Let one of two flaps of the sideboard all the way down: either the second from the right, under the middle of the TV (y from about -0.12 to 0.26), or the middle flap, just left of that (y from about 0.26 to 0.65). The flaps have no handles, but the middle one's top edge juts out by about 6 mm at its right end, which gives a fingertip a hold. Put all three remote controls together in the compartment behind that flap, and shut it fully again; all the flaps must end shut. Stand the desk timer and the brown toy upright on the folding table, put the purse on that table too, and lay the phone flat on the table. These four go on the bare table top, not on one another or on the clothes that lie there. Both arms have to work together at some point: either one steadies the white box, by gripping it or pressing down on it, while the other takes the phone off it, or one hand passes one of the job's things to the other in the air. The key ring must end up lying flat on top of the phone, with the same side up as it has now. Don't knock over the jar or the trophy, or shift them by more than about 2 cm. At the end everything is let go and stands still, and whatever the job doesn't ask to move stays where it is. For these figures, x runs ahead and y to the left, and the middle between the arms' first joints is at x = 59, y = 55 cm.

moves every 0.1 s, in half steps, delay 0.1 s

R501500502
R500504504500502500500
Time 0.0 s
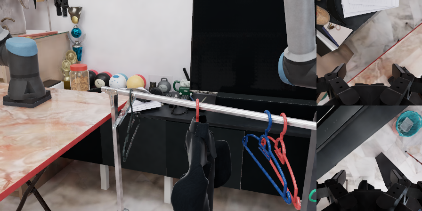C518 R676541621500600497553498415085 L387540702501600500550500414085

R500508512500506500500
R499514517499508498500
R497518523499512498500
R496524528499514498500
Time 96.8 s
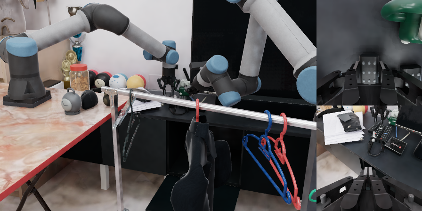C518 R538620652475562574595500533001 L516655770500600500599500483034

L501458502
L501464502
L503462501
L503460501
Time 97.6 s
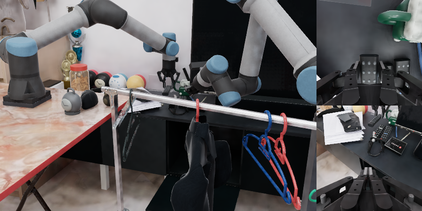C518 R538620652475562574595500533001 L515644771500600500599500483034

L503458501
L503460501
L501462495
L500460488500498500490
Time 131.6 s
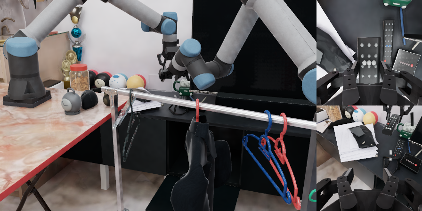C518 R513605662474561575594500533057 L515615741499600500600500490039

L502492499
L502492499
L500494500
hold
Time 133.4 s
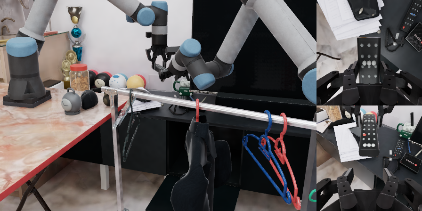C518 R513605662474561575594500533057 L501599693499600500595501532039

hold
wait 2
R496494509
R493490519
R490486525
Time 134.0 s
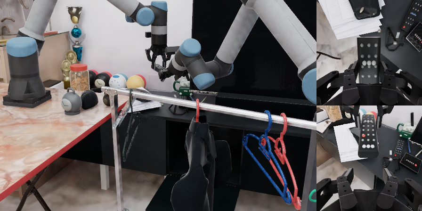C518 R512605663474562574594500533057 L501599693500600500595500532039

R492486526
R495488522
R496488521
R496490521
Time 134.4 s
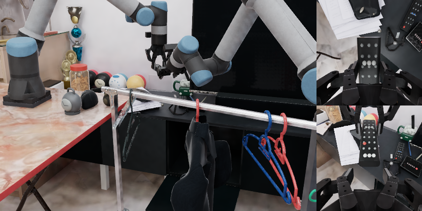C518 R511603666474562574594500533057 L501599693500600500595500532039

R496488521
R496490521
R497492518
R499492517
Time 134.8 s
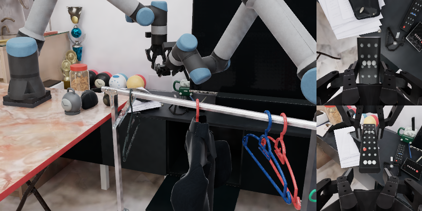C518 R509601669474561574594500533057 L501599693500600500595500532039

R499494514
R499494514
R498494515
R498494513
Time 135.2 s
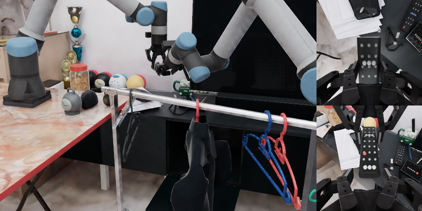C518 R509600671474562574594500533057 L501599693500600500595500532039

R500498512
R500500512
R501500513
R500502512
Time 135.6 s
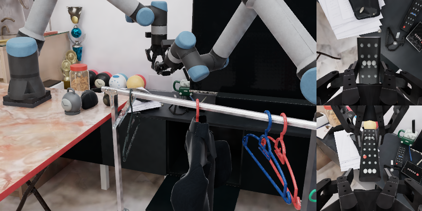C518 R508599672474561575594500533057 L501599693500600500595500532039

R502504511
R501506509
R502506511
R501506509
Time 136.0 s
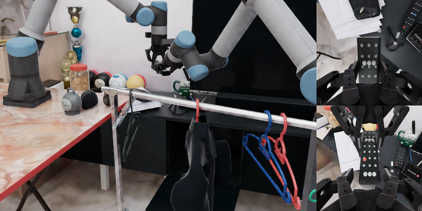C518 R508599673474561575594500533057 L501599693500600500595500532039

R502506511
R501508509
R501508509
R502506508
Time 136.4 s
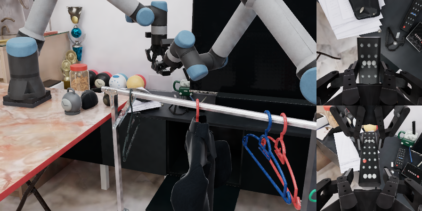C518 R508599674474561575594500533057 L501599693500600500595500532039

R502506508
R501506509
R501506509
R501506506
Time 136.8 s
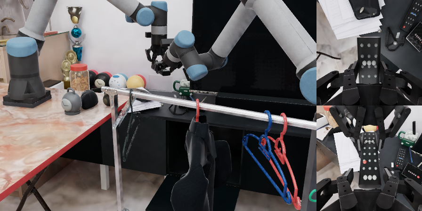C518 R507599675474561575594500533057 L501599693500600500595500532039

R503508505499500498460
R503508505499500498460
R502504503500500500460
R504502500498500501460
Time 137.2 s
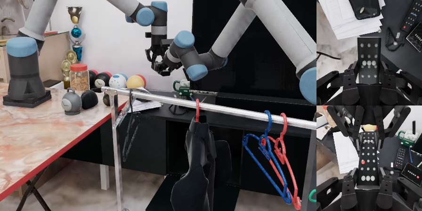C518 R508600675474562574594500533040 L501599693499600500595500532039

R503502501500500500460
R503500501500500500460
hold
hold
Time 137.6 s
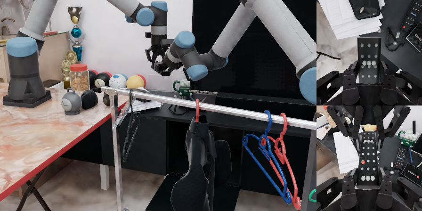C518 R508600675474562574594500533040 L501599693500600500595500532039

hold
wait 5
L500498500500500500519
L500498500500500500519
L500498500500500500519
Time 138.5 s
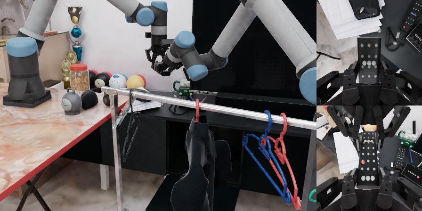C518 R508600675474562574594500533040 L501599693499600500595500532046

L501498502500500500512
hold
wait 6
L498462501
L497424502500502500500
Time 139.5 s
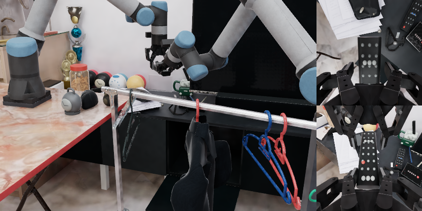C518 R508600675474562574594500533040 L501598693499600500595501532058

L480404517500518500506
L463416532499534498506
L452432544499544498510
L450440545499544498505
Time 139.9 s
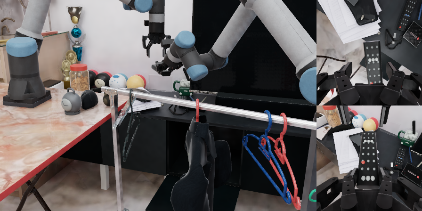C518 R508600675474562574594500533040 L496582698500600500599500516064

L450444545502544499510
L449444543502544499506
L449444543502544499511
L449446543500544500506
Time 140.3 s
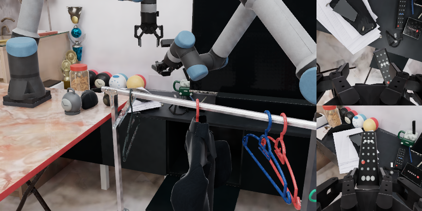C518 R508600675474562574594500533040 L487573706500600500599500488075

L451446542500542500510
L454448540500540500500
L471466525500524500500
L488484512500510500500
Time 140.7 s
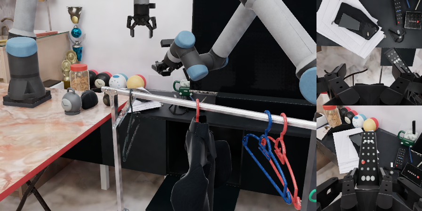C518 R508600675474562574594500533040 L479564713499600500593501464085

hold
hold
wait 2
R501548483490500499490
R510668440468504494490
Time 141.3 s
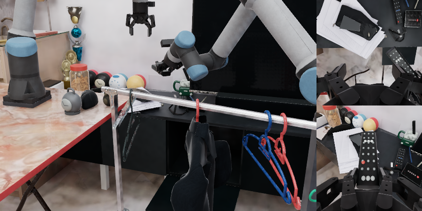C518 R508601675474562574594500533040 L479564713499600500593501464085

R531804378442510486490
R526738400456508489490
R548748370452512487490
R563740354453514484490
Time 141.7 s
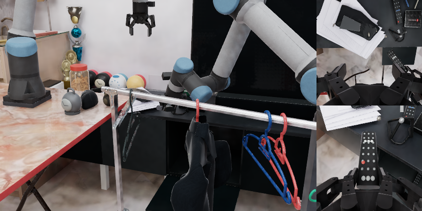C518 R513643658482582555596502527040 L479564713499600500593501464085

R559704373458512486490
R537612422476506491490
R514540468491502496490
R509532476493502497490
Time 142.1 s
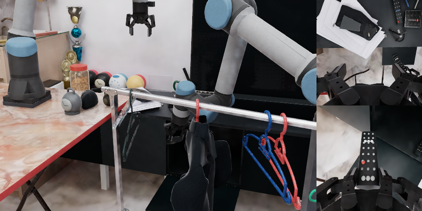C518 R523674639492593537598500521040 L479564713499600500593501464085

R498502497
R497502495
R497502495
R498500497
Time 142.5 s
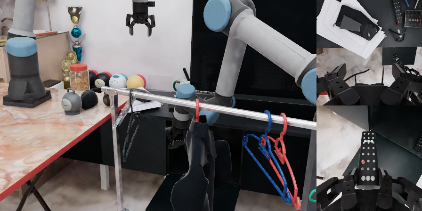C518 R523674638493593536598500520040 L479564713499600500593501464085

R497500499
hold
R498508513503500501490
R502532546509506499490
R510566593516514500490
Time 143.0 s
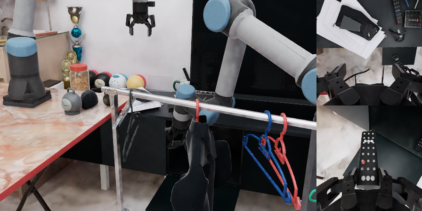C518 R523676641493592538598500520040 L479564713499600500593501464085

R526600634525524499490
R547628659529530498490
R574646663534536498490
R601656654537538499490
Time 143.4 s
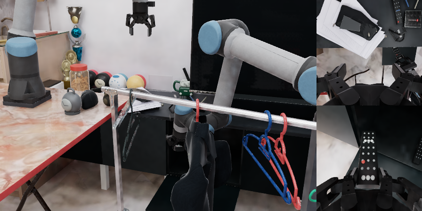C518 R529697667501584554600497503040 L479564713499600500593501464085

R624656631538540498490
R640650602536540497490
R643632570533538496490
R635610542529532498490
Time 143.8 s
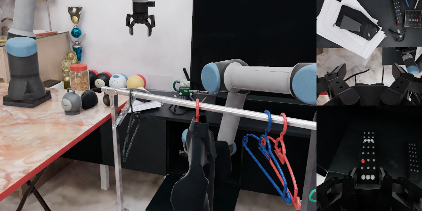C518 R553724687518570569597497477040 L479564713499600500593501464085

R610580520522524498490
R573550509513516499490
R535520504504508500490
R511504503
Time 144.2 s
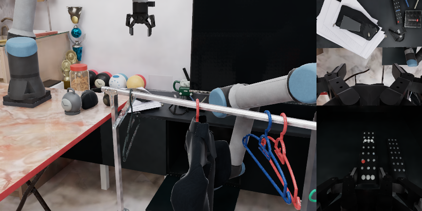C518 R567735689527562574594499466040 L479564713499600500593501464085

R504498502
R503498505
R503498505
R502498503
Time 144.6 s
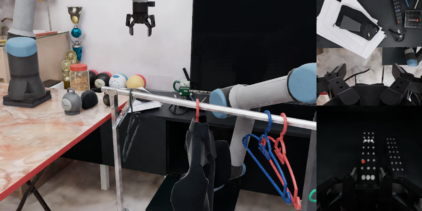C518 R568735689527562574594500466040 L479564713499600500593501464085

hold
hold
R502508508
R506520513
R505522511
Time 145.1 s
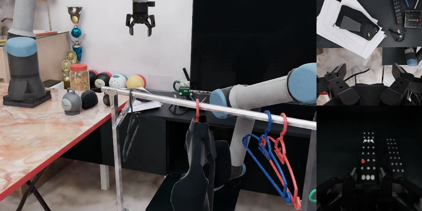C518 R568736690527562574594500466040 L479564713499600500593501464085

R504518507
R501510502
R503508501
R502504499500500500517
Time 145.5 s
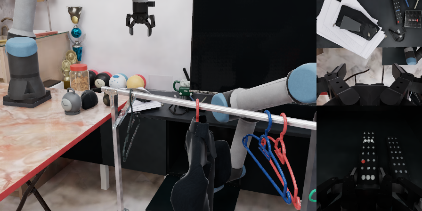C518 R568738691527562574594500466040 L479564713499600500593501464085

R502504499500500500517
R501504497500500500517
R501504497500500500512
hold
